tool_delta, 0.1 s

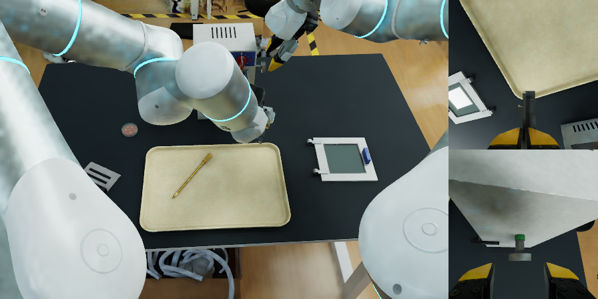R 134 676 858, -43 89 14, -6 -18 98, 54. L 105 711 641, 32 87 37, -91 16 39, 3. Camera 857, 1 79 62, 100 -1 0

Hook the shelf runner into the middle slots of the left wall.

R500500500500500500501 L466520466502478543497
